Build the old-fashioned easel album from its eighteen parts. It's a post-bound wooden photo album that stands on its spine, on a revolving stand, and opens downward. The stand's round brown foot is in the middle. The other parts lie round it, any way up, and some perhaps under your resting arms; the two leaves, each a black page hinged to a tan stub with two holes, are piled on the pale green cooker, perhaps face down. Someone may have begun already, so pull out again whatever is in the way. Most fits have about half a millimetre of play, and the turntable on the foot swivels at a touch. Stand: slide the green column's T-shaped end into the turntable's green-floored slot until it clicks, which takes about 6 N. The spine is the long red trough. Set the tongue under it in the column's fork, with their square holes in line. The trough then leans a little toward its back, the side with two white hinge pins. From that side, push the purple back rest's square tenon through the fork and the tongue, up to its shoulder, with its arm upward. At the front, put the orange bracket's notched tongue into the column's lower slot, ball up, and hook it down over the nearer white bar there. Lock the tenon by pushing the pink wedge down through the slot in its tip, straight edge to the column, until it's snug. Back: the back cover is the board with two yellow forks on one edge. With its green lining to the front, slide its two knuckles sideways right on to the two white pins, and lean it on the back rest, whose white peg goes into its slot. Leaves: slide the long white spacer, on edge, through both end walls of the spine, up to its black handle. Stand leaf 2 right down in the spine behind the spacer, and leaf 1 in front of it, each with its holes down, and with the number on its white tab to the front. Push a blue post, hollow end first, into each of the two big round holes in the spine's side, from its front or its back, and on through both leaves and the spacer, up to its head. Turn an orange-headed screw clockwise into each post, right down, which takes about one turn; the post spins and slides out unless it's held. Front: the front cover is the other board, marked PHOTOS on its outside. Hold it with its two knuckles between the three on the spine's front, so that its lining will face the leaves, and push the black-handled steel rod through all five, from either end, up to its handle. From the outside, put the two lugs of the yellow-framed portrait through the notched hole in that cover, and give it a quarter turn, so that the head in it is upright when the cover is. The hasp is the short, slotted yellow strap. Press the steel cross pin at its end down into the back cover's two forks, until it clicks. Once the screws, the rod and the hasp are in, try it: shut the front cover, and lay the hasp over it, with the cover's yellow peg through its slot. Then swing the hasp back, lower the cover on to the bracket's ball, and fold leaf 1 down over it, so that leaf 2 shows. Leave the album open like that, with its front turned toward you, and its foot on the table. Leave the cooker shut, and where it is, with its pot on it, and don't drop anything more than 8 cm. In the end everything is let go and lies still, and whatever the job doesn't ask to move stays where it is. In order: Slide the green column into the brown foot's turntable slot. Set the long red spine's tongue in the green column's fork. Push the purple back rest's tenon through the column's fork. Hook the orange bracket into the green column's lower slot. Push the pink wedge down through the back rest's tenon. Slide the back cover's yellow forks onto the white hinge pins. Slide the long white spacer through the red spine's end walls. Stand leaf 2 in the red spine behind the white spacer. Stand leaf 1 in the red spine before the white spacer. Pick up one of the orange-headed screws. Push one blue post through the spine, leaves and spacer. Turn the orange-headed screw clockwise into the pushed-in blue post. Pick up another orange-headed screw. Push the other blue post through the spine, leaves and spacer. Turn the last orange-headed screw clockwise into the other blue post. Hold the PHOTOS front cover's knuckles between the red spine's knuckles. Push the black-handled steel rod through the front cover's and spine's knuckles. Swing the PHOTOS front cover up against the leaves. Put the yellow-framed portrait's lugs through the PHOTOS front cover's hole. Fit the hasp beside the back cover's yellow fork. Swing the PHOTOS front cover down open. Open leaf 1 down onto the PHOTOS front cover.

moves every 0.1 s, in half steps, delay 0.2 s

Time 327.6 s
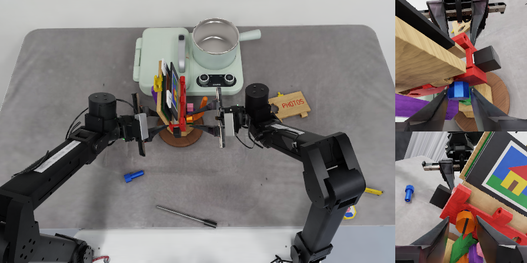C565 R495683342401514498491448585032 L479683342582543538508557418024

hold
hold
hold
hold
R500498500500500500468
R500498500500500500468
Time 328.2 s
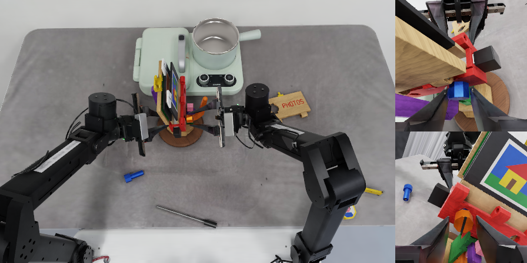C565 R495683342401514499491448585032 L479683342582543538508557418024

R500500497498500501477
R499500498498500501477
R500498500500498500477
hold
hold
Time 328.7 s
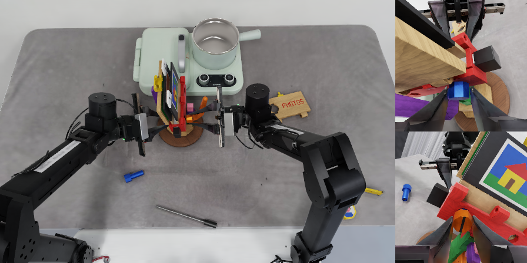C565 R495683343401514499492448585023 L479683342582543538508557418024

hold
hold
R499500498457506500490
R497500500413512499490
R497502500385516498490
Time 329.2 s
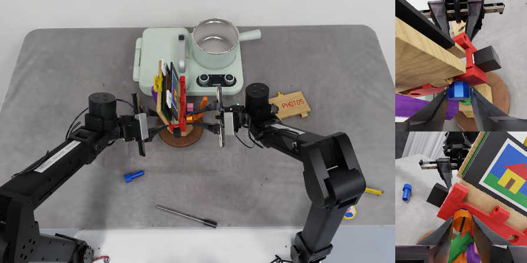C565 R495683342401514499493461592023 L479683343582543538508557418024

R498502501379516497490
R497500500378516498490
R497502500378518498490
R497502500378518498490
R497502502378516498490
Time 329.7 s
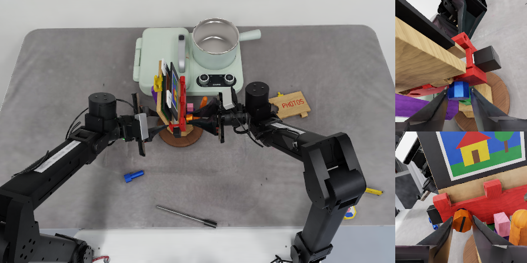C565 R495681342401514498504543590023 L479683343582543538508557418024

R496502501378516498490
R496500501378516498490
R497500502378516498490
R498502501378516498490
R498502501380516499490
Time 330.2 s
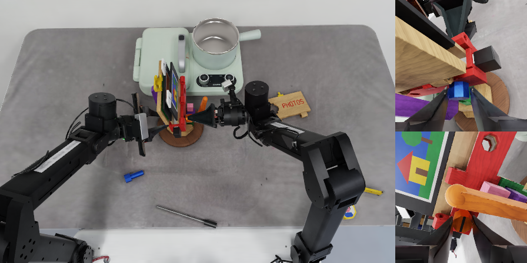C565 R494680342401513498512598516023 L479683343582543538508556418024

R498502501379516500490
R498502501379516500490
R498502501379516500490
R498502501379516500490
R498502501378514498490
